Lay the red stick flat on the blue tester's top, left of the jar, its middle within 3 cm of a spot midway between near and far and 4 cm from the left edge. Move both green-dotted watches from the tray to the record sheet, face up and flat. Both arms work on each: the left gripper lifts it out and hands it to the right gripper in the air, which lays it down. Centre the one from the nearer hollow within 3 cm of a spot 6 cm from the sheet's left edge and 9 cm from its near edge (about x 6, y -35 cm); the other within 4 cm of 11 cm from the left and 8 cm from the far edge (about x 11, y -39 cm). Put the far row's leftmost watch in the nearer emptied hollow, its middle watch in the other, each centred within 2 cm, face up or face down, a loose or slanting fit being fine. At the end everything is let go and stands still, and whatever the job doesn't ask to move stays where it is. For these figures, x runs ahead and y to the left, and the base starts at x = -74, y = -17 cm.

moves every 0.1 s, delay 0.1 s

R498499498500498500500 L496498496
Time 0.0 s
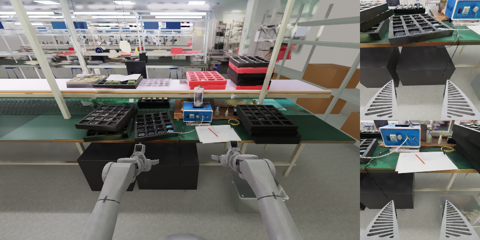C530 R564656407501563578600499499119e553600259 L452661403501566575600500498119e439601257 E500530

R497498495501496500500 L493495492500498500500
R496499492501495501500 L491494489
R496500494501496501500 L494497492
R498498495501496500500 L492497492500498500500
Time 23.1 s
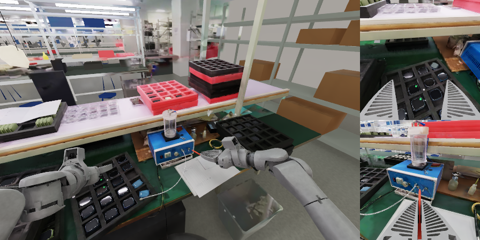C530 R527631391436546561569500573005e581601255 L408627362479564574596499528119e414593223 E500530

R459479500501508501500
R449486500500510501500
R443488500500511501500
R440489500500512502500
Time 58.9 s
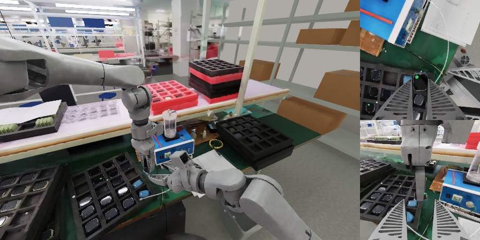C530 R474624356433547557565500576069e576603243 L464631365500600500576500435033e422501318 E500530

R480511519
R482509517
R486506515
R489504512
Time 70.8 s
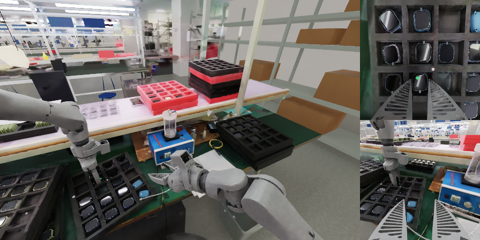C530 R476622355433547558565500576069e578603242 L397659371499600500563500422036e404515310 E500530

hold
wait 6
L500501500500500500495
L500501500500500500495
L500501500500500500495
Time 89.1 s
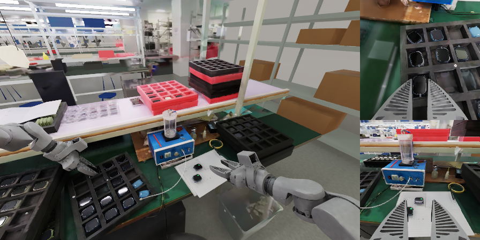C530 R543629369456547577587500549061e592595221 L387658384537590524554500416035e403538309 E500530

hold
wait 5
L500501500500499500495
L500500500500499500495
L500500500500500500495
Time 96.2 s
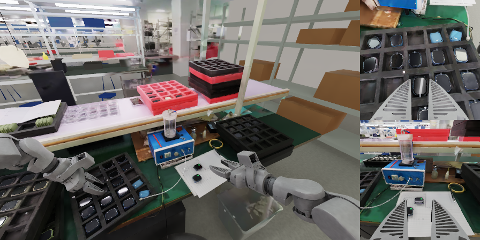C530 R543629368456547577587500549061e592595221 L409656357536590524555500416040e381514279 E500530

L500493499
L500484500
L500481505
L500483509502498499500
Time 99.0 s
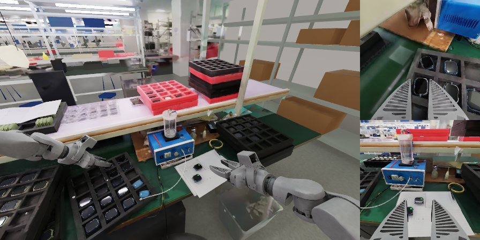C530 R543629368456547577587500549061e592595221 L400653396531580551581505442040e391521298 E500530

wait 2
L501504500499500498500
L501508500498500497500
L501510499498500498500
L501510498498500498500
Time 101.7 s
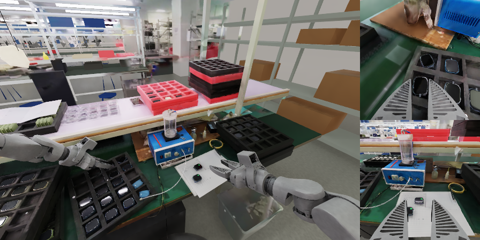C530 R543629369456547577587500549061e592595221 L401658396535580549581501441037e393525301 E500530

L500501498500499500494
L499500499500499500494
L499500499500500500495
L500500500500500500494
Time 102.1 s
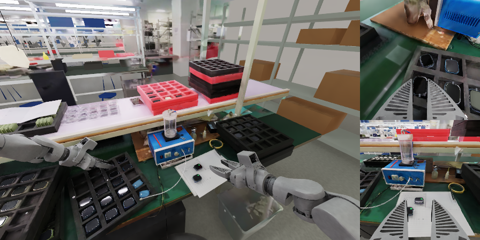C530 R543629369456547577587500549061e592595221 L401658396535580549581501442033e393525301 E500530

L500500500500500500495
L500500500500500500495
L500500500500500500507
L500500500500500500509
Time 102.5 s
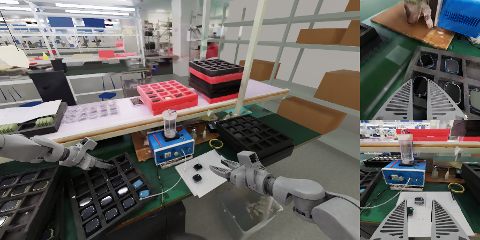C530 R543629369456547577587500549061e592595221 L401657396535580549581500442033e393525301 E500530

L500499500
hold
L499499500
hold
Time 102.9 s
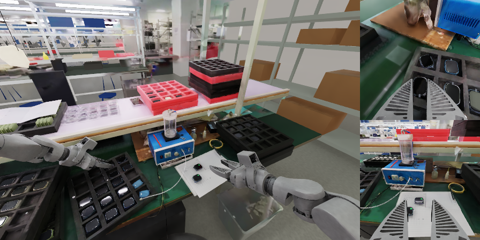C530 R543629369456547577587500549061e592595221 L401657396535580550581501442032e393525301 E500530

L499499499
L499499499
hold
hold
hold
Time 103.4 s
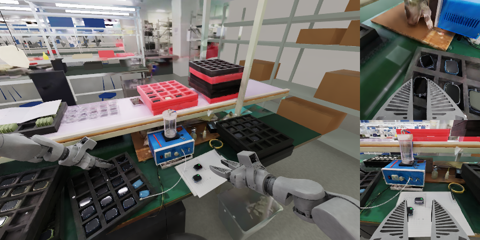C530 R543629369456547577587500549061e592595221 L401657396535580550581501442032e393525301 E500530

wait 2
L500499500500501500514
L500497500500501500507
L500496501500500501506
L501495500501500501500
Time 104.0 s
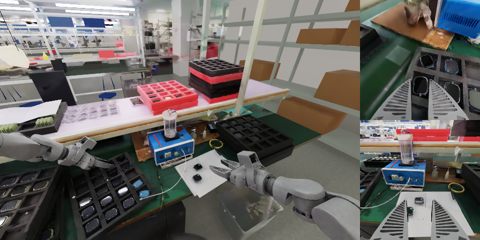C530 R543629369456547577587500549061e592595221 L401656396535580549581501441041e392524300 E500530

L500494501502500502500
L500493501
L501495502
L499498502
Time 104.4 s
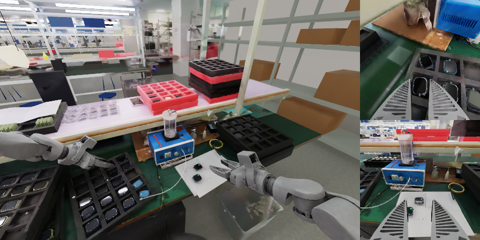C530 R543629369456547577587500549061e592595221 L401654395533580550581503441042e391522299 E500530

hold
hold
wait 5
L501503501499500499494
L502506501499500498494
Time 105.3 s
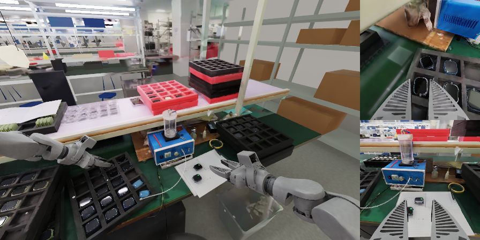C530 R543629369456547577587500549061e592595221 L400654396533580550581503442040e391522299 E500530

L502507500
L502507499499500498500
L502505500
L501505500
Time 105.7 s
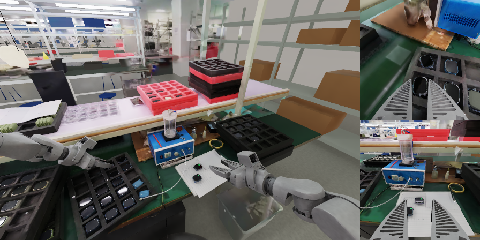C530 R543629369456547577587500549061e592595221 L401657396535580549581500442036e393524301 E500530

L501504501
L502503501
L501502500
hold
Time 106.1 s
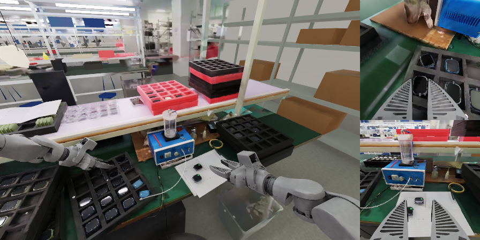C530 R543629369456547577587500549061e592595221 L401658396535580549581500442036e394526301 E500530

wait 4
L501501500499501500495
L501501500499501500495
L501500499500500500494
L501500499500500500507
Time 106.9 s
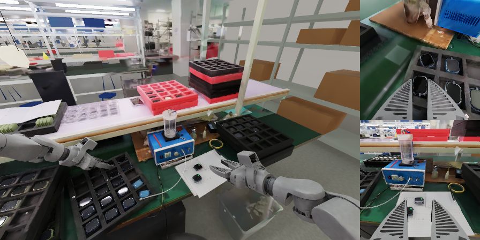C530 R543629369456547577587500549061e592595221 L401658396535580549581500441034e394526302 E500530

hold
hold
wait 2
L500499500
L500498500
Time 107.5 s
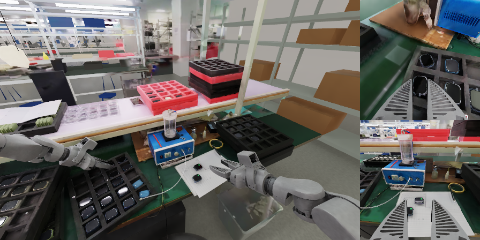C530 R543629369456547577587500549061e592595221 L401658396535580549581500441034e394526301 E500530

L500497500
L500496501
L499491501502499502500
L499487501503499503500
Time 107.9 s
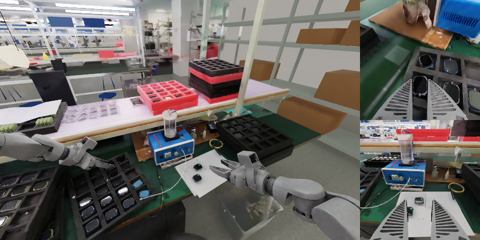C530 R543629368456547577587500549061e592595221 L401657395534580549581501441034e392523300 E500530

L499482503504499504500
L499480505504499505500
L500485505503499503500
L499491505
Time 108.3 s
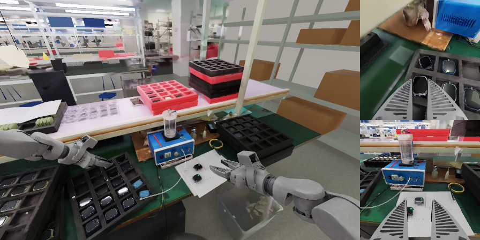C530 R543629369456547577587500549061e592595221 L402651395530580552580508441034e389518296 E500530

L497498503
L498499502
L498499502
L498499502
L498500501
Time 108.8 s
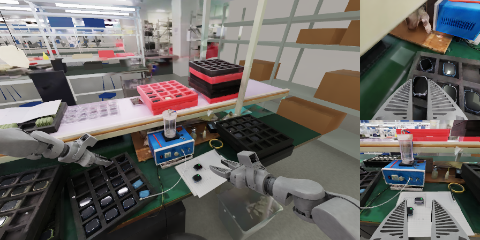C530 R543629368456547577587500549061e592595221 L401650396530580552581508441034e388517295 E500530

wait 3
L506499492
L512497483
L509495476
L501494475500500498500
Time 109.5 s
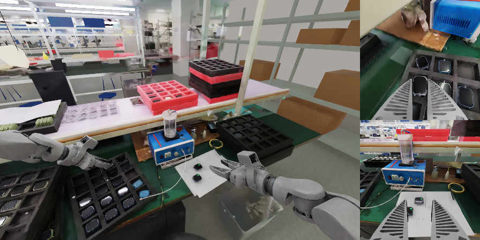C530 R543629368456547577587500549061e592595221 L404651389529580552580509441034e385516289 E500530

L491495471499500496500
L486496467497500494500
L486497472497499495500
L487497478498499496500
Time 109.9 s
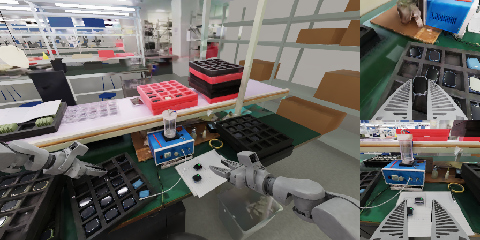C530 R543629368456547577587500549061e592595221 L399650376534580549581502441034e381517279 E500530

L495501485
L500506489
L503504494
L502500499
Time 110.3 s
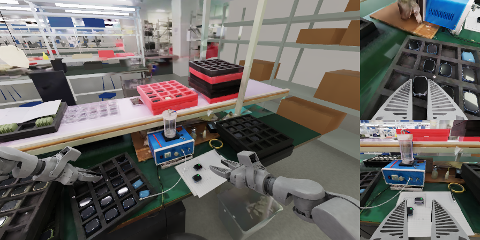C530 R543629368456547577587500549061e592595221 L398651371535580548581500441034e379518274 E500530

L501499502
hold
hold
hold
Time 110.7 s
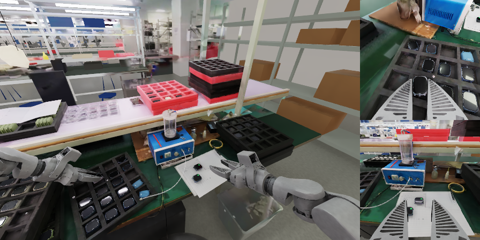C530 R543629368456547577587500549061e592595221 L398651371536580548581500441034e379518274 E500530

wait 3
L500502500
L500504499
L500506499
L500506500
L500507500
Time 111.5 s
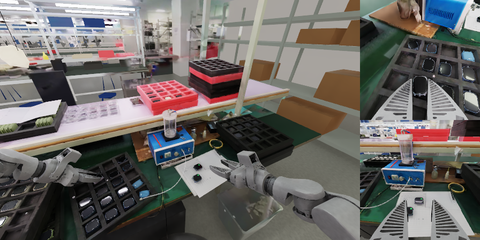C530 R543629368456547577587500549061e592595221 L398653371536580548581500441034e379519275 E500530

L500507500
L500507499
L500507499
L500504500
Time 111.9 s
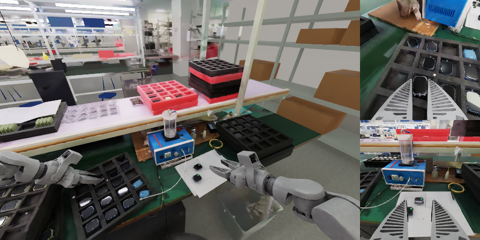C530 R543629368456547577587500549061e592595221 L398656371536580548581500441034e380519278 E500530

hold
hold
hold
L500500500500500500514
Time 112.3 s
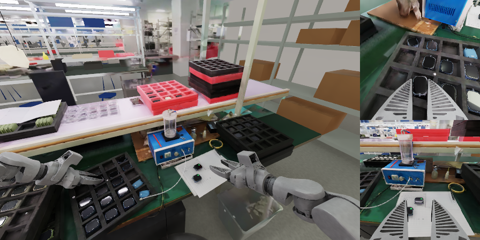C530 R543629368456547577587500549061e592595221 L398656371536580548581500441034e380519279 E500530

L500500500500500500505
hold
hold
hold
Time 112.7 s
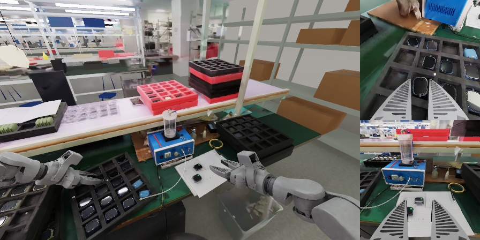C530 R543629368456547577587500549061e592595221 L398656371536580548581500441040e380519278 E500530

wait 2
L500492500
L500483500
L501481500499500500500
L502482501498501501500
